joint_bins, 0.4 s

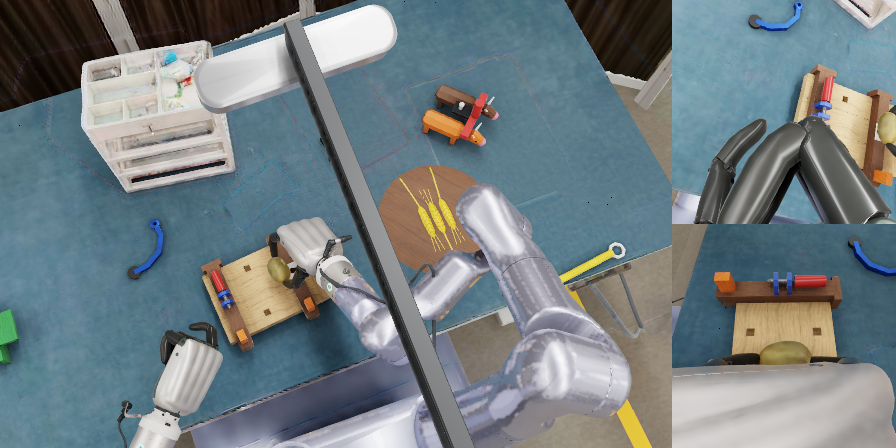R joints 65 -110 23 -107 -11 89 -48, 346 21 90, -6 64 -76, 100 8 0, 44, tips -15 94 120, -32 125 144, -31 74 86, -43 74 67, -58 71 57. L joints -24 -91 25 -87 105 99 86, 277 200 150, 61 -6 -79, 32 -89 32, 27, tips 20 96 117, 44 115 141, 34 77 77, 47 83 63, 62 81 51. Camera -24 59 1262, 33 -12 -94, -35 -94 0

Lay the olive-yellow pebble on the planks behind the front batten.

133 123 125 137 129 126 134 0 128 128 128 128 128 128 128 128 128 128 128 128 128 128 128 128 128 128 128 128 128 128 83 128 128 128 128 128 128 128 128 128 128 128 128 128 128 128
